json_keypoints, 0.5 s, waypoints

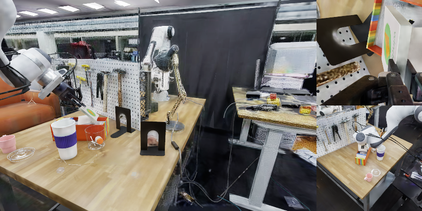R 629 248 176, 47 -47 -74, -51 54 -67, 12. Camera 120 -478 438, 84 45 -30, 47 -88 3
{"arm": {"points": [572.3, 305.0, 265.1, 637.4, 239.5, 186.8, 621.1, 256.8, 165.3]}}

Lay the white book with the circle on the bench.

{"arm": {"points": [564.4, 300.7, 294.2, 624.2, 240.4, 208.8, 613.2, 251.4, 195.8]}}
